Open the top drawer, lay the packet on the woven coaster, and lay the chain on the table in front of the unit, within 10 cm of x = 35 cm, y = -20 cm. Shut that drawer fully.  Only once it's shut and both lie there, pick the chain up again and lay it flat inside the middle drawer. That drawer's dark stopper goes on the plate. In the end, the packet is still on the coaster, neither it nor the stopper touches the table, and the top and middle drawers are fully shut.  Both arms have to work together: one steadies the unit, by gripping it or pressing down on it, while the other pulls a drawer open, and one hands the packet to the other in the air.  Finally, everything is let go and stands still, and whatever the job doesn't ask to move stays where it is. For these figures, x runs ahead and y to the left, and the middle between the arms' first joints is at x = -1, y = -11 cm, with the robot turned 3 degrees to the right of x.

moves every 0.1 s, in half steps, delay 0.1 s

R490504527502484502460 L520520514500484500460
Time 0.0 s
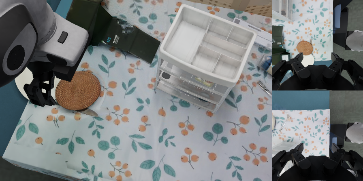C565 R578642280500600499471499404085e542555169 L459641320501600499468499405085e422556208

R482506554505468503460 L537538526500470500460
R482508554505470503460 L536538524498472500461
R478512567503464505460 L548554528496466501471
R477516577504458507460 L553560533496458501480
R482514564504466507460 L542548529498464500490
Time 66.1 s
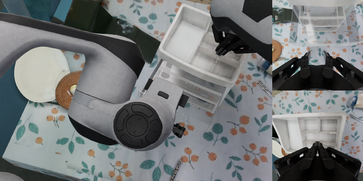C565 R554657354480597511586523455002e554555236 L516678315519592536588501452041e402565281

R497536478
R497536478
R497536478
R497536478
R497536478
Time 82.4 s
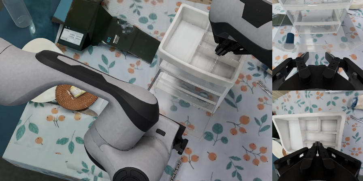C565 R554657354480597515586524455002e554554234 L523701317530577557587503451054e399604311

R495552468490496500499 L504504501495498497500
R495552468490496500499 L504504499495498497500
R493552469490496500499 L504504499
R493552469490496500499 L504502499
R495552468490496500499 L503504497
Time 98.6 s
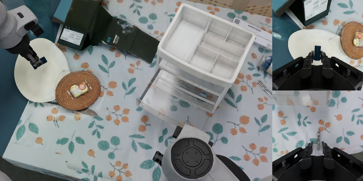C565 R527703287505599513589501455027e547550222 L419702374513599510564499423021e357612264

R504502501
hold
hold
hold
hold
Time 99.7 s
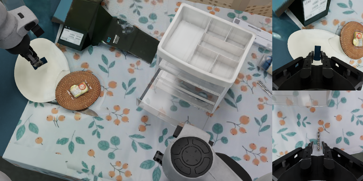C565 R527704287506599513589501455027e548550223 L419702374513599510564499423021e357612264

R504538499 L500530500
R504542499 L502534500
R500540502495502505500 L505534503
R494532501495500505500 L507526505
R490526500 L508522508
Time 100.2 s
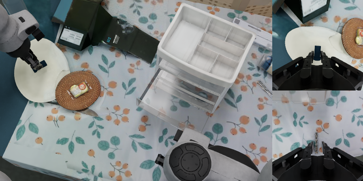C565 R529708286507599513590499456027e555553231 L418705373512599509564499423021e356614264

R490524500 L509520510
R492524500 L507522511
R494524499 L507522511
R494520499 L507520513
R494514499 L509516514
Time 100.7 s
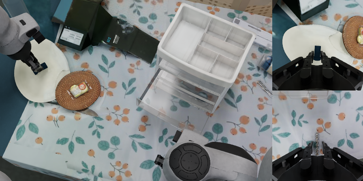C565 R529712287506599513590500456027e558555236 L418708372512599509564499423021e356615264

R494510499 L509512514
R495506497 L510510516
R495506497 L508510517
R497504497 L508510517
R497504497 L506510515
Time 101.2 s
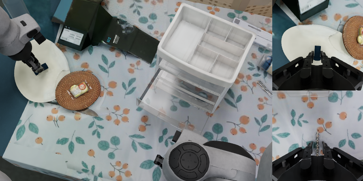C565 R528713287506599512590500456027e559556238 L419708372513599509564499423021e356616264

R498502498 L503506512
L498502509
L497500505
L496500501
hold
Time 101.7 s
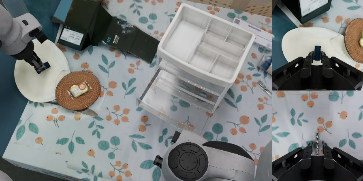C565 R528713286506599512590500456027e558556239 L420709374513599510564499423021e356616266

hold
hold
hold
hold
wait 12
R500500500500502500474 L502500498500502500515
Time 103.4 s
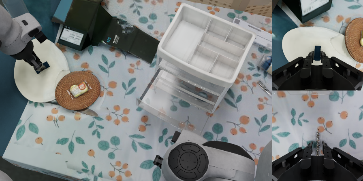C565 R528713287506599512590500456027e558556239 L419709374513599510564500423021e357615266

R500500500500502500474 L502500498500502500515
R500500500500502500477 L502500498500500500515
R500500500500500500487 L502498500500500500507
R502500500500502500490
R502500500500500500490
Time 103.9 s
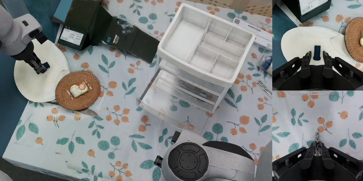C565 R528713287506599512590500456011e558556238 L419710374513599510564500423036e357615265

R500500500500500500490
R500500498
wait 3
R500456498 L500458500
R500410498 L502420500
R504366499e363438263 L511390483
R516330496505494495490e364442203 L515380466e510420463
R522344491508494492490e378450220 L509416461495502503540e509432469
R523362482509492494490e398462246 L500458465493502504540
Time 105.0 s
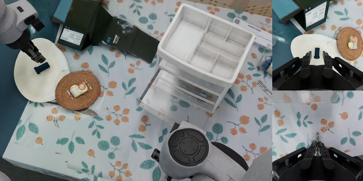C565 R525707289504600508588501452011e552553229 L422694375515598513564501423038e357610263

R517338476509492496490e425478220 L511462450493500504540
R510362473508490498490e451488259 L511476458492500502531
R504346474508490500490e476506253 L526454445494498499522
R503356503510490500490 L536436432494498499513
R506370534510494498490 L546418422494498501500e511446448
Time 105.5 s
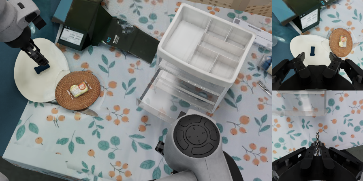C565 R527686289506599510588500453011e541548200 L426686369514598512563501423078e358602259

R506414560507496496490 L528438436495498503500e511452458
R501454578503496497490 L509464457495498505500
R500486588501496496490 L492490473495498503500
R499504595499496496490 L488498484494498501500
R493512602499498496490 L490498490
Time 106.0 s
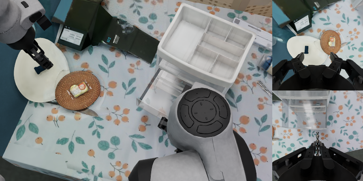C565 R528671301508598518588501453011e541549192 L432677362512598512563502423080e359597254

R486514608502500498490 L492498492
R482512611503500497490 L492498494
R482510607 L493496495
R482510599504500499490 L496496499
R482508582 L498496500
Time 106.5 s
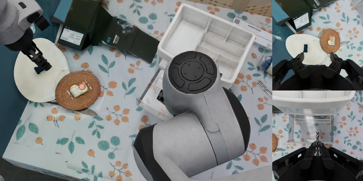C565 R529672319511597521588500453011e543549210 L431677361513599510565500424080e359596253

R483520561
R484528545502500500490
R485532534
R486530528
R487524524
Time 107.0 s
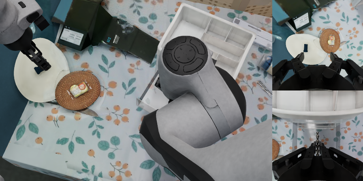C565 R528676328512597522588500452011e547550222 L431677360513599510564500423080e359596253

R489518523
R490516521
R490516521
R492516520
R494512518
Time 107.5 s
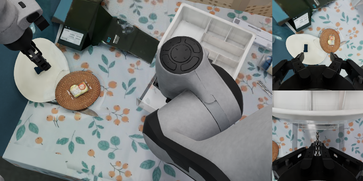C565 R527679330512597522588500452011e550552227 L431677360513599510564500423080e359596253

R495508513
R496502511
R496500509
R496498509
R496498509
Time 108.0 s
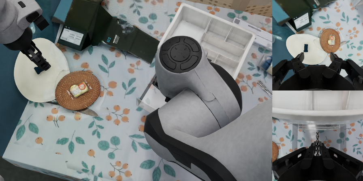C565 R527681331512597521588500452011e550552229 L431677361513599510564500423080e359596253

R495500507
R497502505
hold
hold
hold
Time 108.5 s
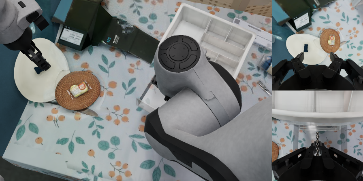C565 R527681332512597522588500453011e551553230 L431677361513599510564500423080e359596253

hold
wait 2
R500518498
R500536498
R500538498
R500544498
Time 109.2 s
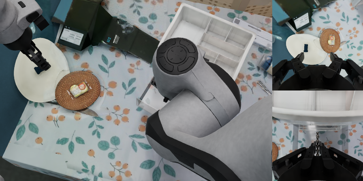C565 R526683332512597523588500453011e551553232 L431677361513599510564500423080e359596253

R502542500
R500538502
R498534502
R497528503
R497522503
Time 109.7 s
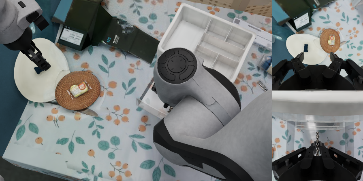C565 R527690332512597522588500453011e554555237 L431677361513599510564500423080e359596253

R497520503
R498520502
R498520502
R498516502
R499510504
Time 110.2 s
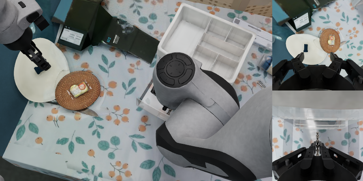C565 R527693332511597522588500453011e555557240 L431677361513599510564500423080e359596253

R499504504502500500514
R500502502502500500513
R500504500500500498513
R500504500500500498505
hold
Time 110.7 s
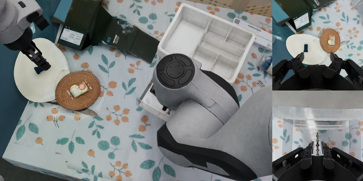C565 R527694332511597523588501453024e555557241 L431677361513599510564500423080e359596253

hold
hold
hold
hold
hold
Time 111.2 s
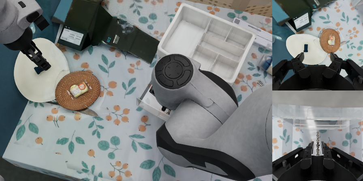C565 R526694332512597523588500453024e554557240 L431677361513599510564500423080e359596253

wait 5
R502470498
R502440498
R496406482500500500476
R492378465500498498476
R491398432499498496480
R492430401501496494489
R497464390499496494500
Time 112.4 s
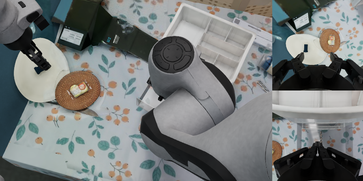C565 R522680332510597523587502451002e550553230 L431677361513599510564500423080e359597253

R499494381
R498508384
R498512400
R502536430
R509558457
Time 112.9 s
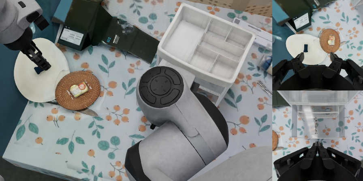C565 R519680314512597521588499452002e544549217 L431677361513599510564500423080e359597253

R513572476
R523560509506502501499
R527542537507502503499
R530524559513502501499
R533512572518502498499
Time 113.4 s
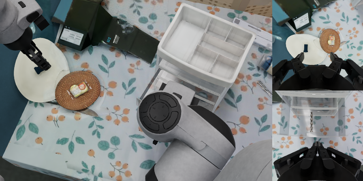C565 R523689313516595525588498453002e547551223 L431677361513599510564500423080e359597253

R534510576519500496499
R534510574521500493499
R532510575521500493499
R531510573521502491499
R520508553513502495499
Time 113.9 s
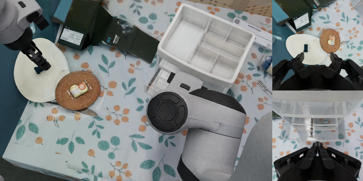C565 R530690326521590539588500453002e553553232 L431677361513599510564500423080e359597253

R514508542509502496499
R510506535507500496499
R512504532509500494499
R514504534509500494499
R513504532509500494499
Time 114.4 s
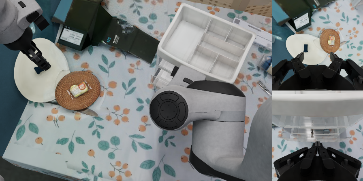C565 R534690334524586545588500453002e555556238 L431677361513599510564500423080e359597253

R511504530507500496499
R508504527505500497499
R507502523
R506502519
R506502517
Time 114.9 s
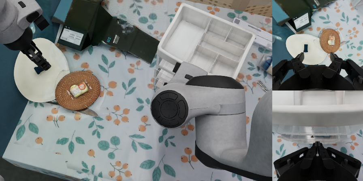C565 R536691339526583549588500453002e556557241 L431677361513599510564500423080e359597253

R506502517
R505502513
R502502508
R501502506
R503500505
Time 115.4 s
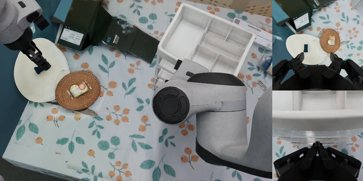C565 R537691341526583549588501452002e557558242 L431677361513599510564500423080e359597253

R503500505
R503500505
R503500505
R503500505
R503500503
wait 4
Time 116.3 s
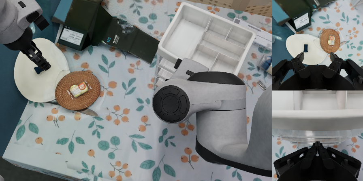C565 R537691342526583549588500453002e557558242 L431677361513599510564500423080e359597253

hold
R488488476
R475474452
R471472445498502500499
R468442431491502504540
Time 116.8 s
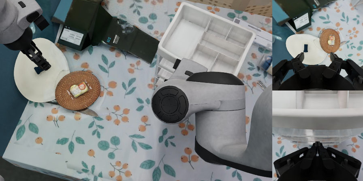C565 R536691341526583549588500453002e556558241 L431677361513599510564500423080e359597253

R470416423485502507540
R471394420484502510540
R478386421486500509540
R490410430491500506540
R501444442497498503540
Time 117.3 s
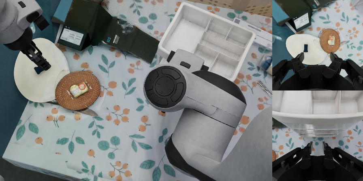C565 R529677333521590539588500452036e550552228 L431677361513599510564500423080e359597253

R506474455500500500540
R506496464500500500531
R502502471498502502523
R500502475498502502514
R499500478501502504505
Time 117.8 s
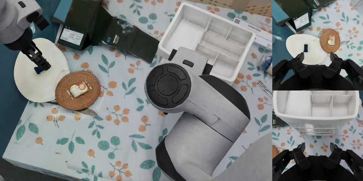C565 R530672330521590538588499453078e546549218 L431677361513599510564500423080e359597253

R499498480
R501496485
R502494491
R503496497
hold
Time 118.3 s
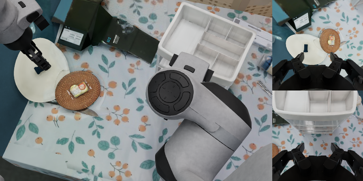C565 R529672327521590538588500453080e545549216 L431677361513599510564500423080e359597253

hold
R499502504
R497502503
R497504503
R497504503
R497502503
R498502502
R498502502
R498502502
R498502502
R498502502
R499502504
R499502504
R499500504
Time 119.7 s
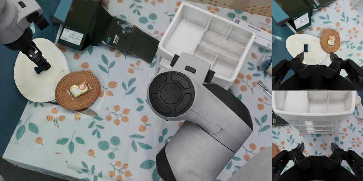C565 R530672327520590539588500452080e545549215 L431677361513599510564500423080e359597253

hold
hold
hold
hold
hold
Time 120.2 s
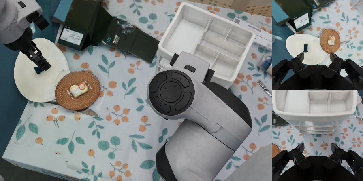C565 R529672327520590539588501452080e545549216 L431677361513599510564500423080e359597253

hold
hold
hold
hold
hold
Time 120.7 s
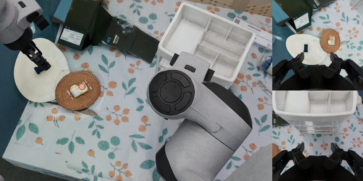C565 R529672327520590539588501452080e545549216 L431677361513599510564500423080e359597253

hold
hold
hold
hold
hold
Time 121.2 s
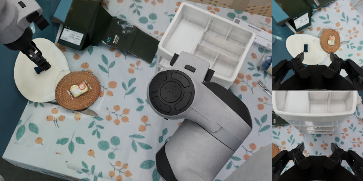C565 R529672327520590539588501452080e545549216 L431677361513599510564500423080e359597253

done
